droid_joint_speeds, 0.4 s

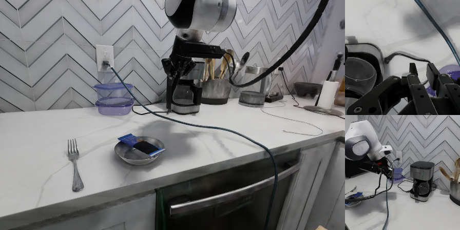R joints -2 -4 -3 -125 1 147 -4, 629 -57 179, 42 -2 -91, 5 100 0, 17. Camera 52 327 269, 79 -53 -31, -54 -84 5

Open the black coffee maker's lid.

[-0.05, 0.04, -0.14, 0.05, 0.22, 0.10, -0.37, 0.89]
